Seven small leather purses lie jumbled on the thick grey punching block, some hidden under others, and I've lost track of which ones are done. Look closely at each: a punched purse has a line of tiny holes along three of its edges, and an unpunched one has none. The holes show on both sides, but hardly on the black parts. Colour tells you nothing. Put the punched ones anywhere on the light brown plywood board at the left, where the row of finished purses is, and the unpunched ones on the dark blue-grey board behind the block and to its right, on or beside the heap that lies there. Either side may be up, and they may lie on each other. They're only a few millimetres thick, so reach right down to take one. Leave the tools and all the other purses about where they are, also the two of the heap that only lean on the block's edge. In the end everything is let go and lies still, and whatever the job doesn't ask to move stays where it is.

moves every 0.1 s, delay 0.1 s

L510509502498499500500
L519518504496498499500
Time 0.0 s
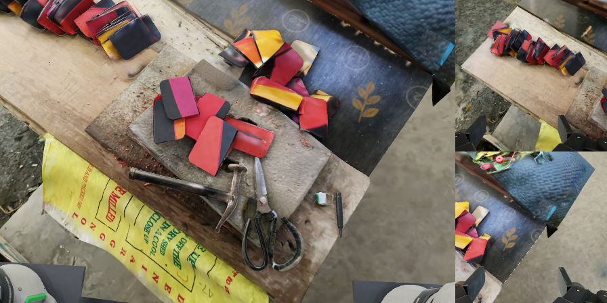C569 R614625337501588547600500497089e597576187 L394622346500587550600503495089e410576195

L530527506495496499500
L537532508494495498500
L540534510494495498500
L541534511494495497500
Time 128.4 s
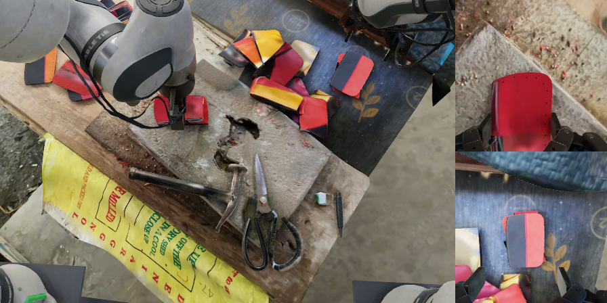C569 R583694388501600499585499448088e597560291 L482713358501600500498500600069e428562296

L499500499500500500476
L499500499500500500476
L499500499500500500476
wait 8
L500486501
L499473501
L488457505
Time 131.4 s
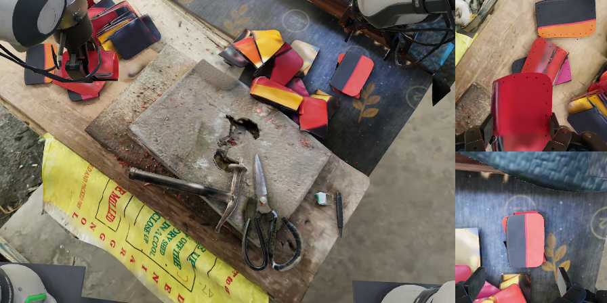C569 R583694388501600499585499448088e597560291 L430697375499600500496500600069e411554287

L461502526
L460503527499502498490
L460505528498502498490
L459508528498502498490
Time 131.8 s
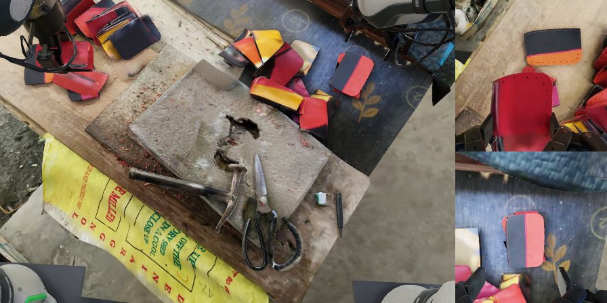C569 R583694388501600499585499448088e597560291 L417696380498600501496499600069e408555288

L459511529499502498490
L460513529499502497490
L464523527499502497490
L467532526499502497490
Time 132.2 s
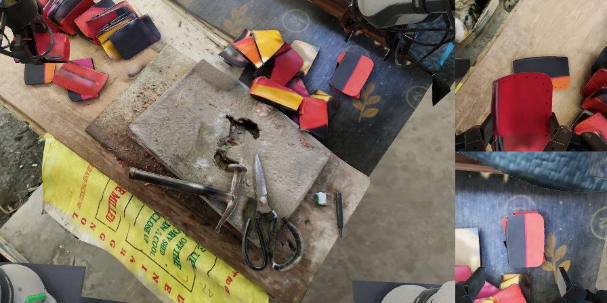C569 R583694388501600499585499448088e597560291 L404697385498600501496499600069e405557293

L471537525499502497490
L481532523500502498490
L488532522501502498490
L494531519502502498490
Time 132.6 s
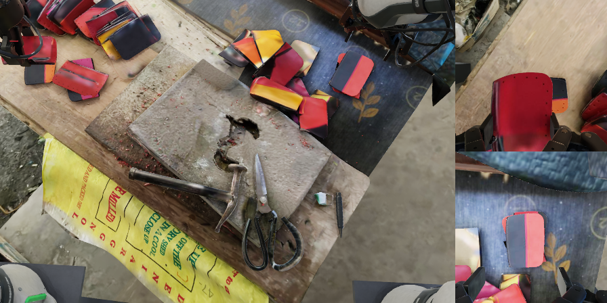C569 R583694388501600499585499448088e597560291 L396705388498600498496502600069e403561300

L496531518502502498490
L496528516502502498490
L496525515502502498490
L497522515502502498490
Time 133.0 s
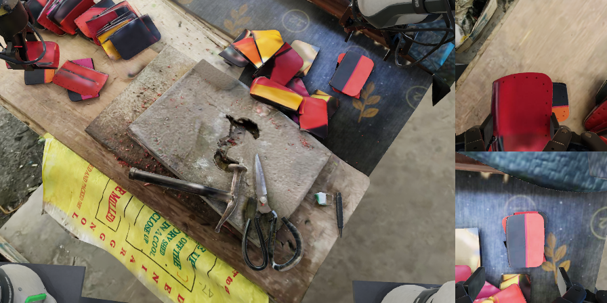C569 R583694388501600499585499448088e597560291 L396711389498600498497502600069e403564304

L497520514502502498490
L497519514502501498490
L497516513502501498490
L497516513502501498490
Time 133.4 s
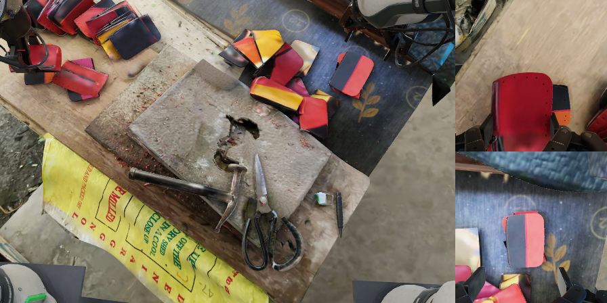C569 R583694388501600499585499448088e597560291 L396714389498600498497502600069e403566307

L497516513502502498490
L497515513502502498490
L497514513502502498490
L497512512
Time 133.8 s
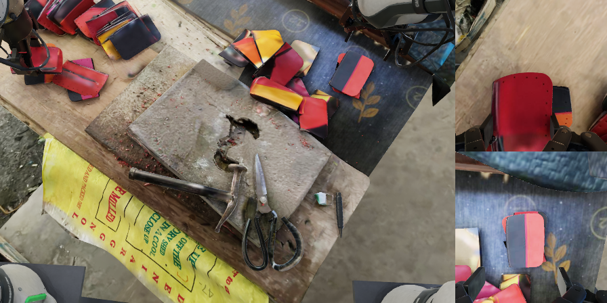C569 R583694388501600499585499448088e597560291 L396716389499600498497502600069e402566308

L498510512
L498509512
L498508512
L498509512
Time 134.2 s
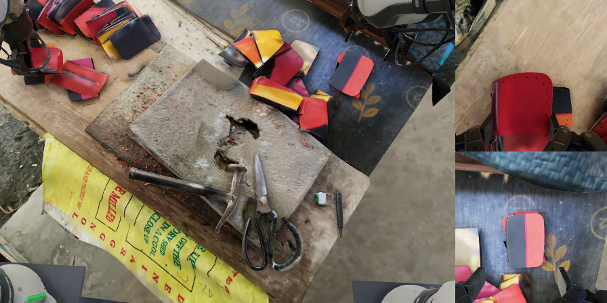C569 R583694388501600499585499448088e597560291 L396717390499600498497502600069e402567309

L498508510
L498507507
L499504504
L499501502
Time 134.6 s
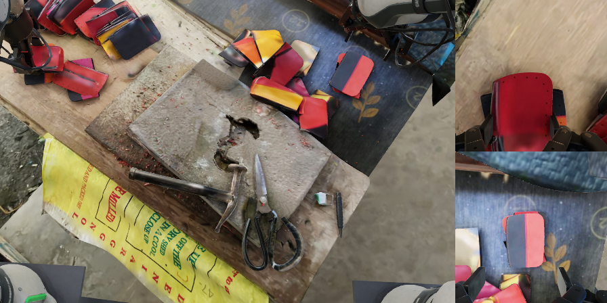C569 R583694388501600499585499448088e597560291 L395719392500600500498500600069e402569310

hold
L500497499
L500498498
L501498498
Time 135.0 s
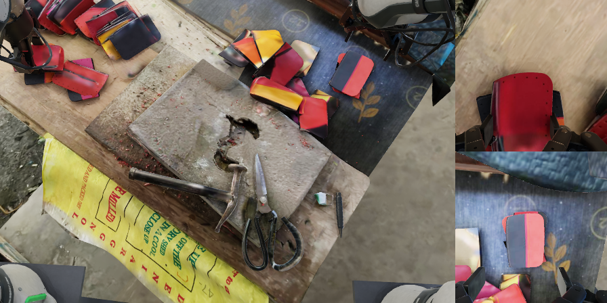C569 R583694388501600499585499448088e597560291 L395719393500600500499500600069e402569311

L501498498
L501498498
L501498498
L500498498
L501498498
L501498498
L501498498
L501498498
L501498498
L501499497
L501499497
L501500497
L500500499
L500500499
hold
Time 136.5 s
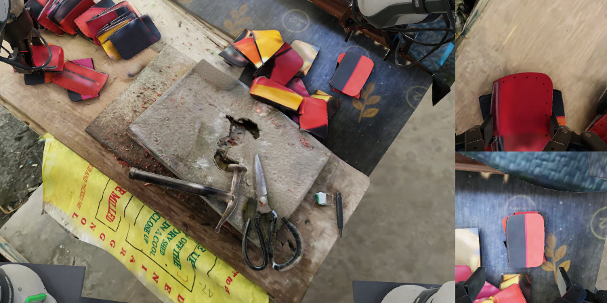C569 R583694388501600499585499448088e597560291 L395719392500600500499500600069e402569311

hold
L500500500500499500517
L500500501500499500517
L500500501500499500517
L500500500500500500509
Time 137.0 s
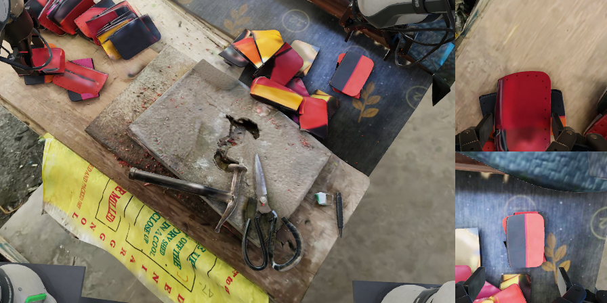C569 R583694388501600499585499448088e597560291 L395719392500600500498500600085e402569310

hold
hold
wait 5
L500484500
L500467500
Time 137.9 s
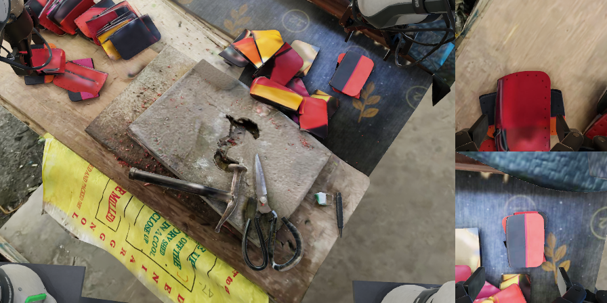C569 R583694388501600499585499448088e597560291 L395718392500600500498500600085e402568309

L500452500
L500443499
L500441497
L500442495
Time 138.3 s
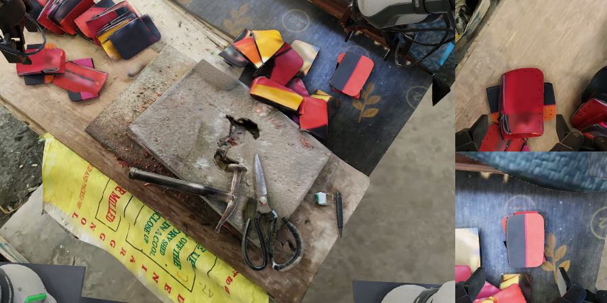C569 R583694388501600499585499448088e597560291 L395704393501600500499500600085e403563303

L499461494
L499479495
L498494495
L498502496
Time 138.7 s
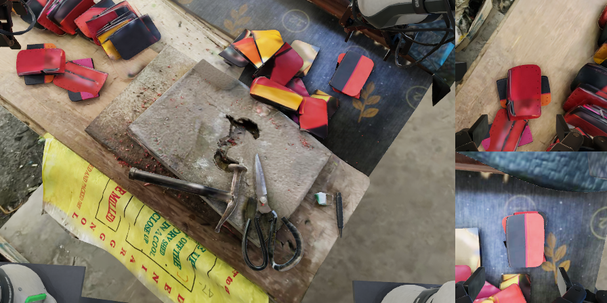C569 R583694388501600499585499448088e597560291 L396693393501600501499499600085e403558296

L498503498
L498502500
L498501501
L499501501
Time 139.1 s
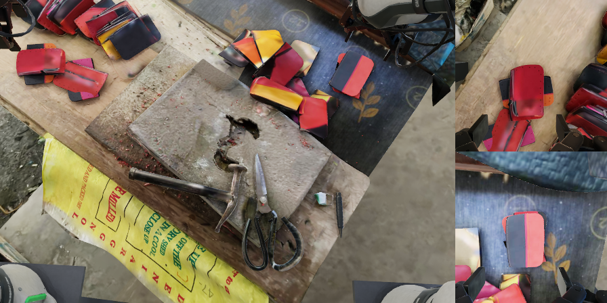C569 R583694388501600499585499448088e597560291 L395694392501600500499500600085e403558295

L499501501
L499501501
L499501501
L498501502
L498501502
L499501502
L499501502
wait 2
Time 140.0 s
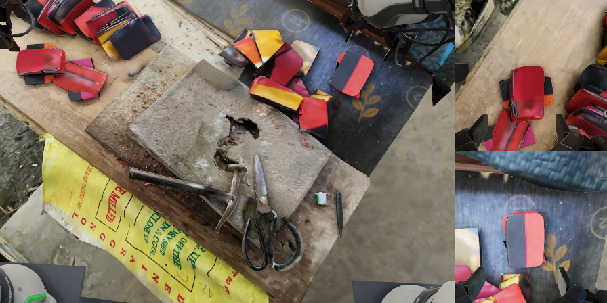C569 R583694388501600499585499448088e597560291 L395694392500600500499500600085e403558295

hold
hold
hold
hold
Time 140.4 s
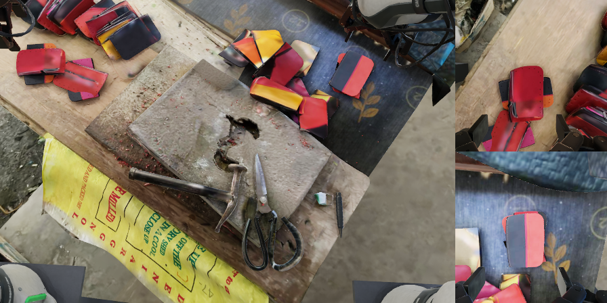C569 R583694388501600499585499448088e597560291 L395694392500600500499500600085e403558296

hold
hold
hold
hold
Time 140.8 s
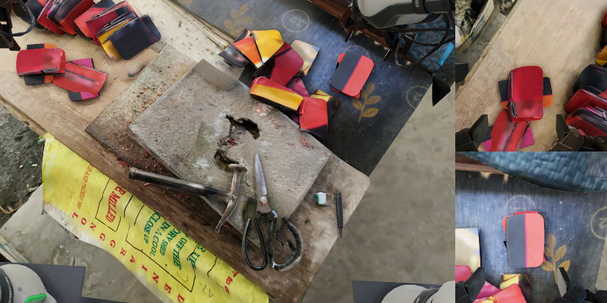C569 R583694388501600499585499448088e597560291 L395694392500600500499500600085e403558296

hold
hold
hold
hold
